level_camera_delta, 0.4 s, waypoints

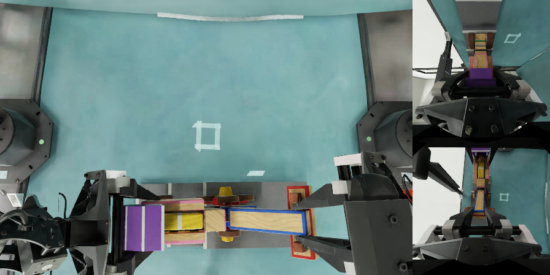R 136 372 -32, -57 82 -4, -6 1 100, 31. L -81 446 -37, 62 78 4, -3 -2 100, 63. Camera 668, 1 98 21, 100 -1 0

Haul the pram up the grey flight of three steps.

R548505500500499503469 L551492506499499502459
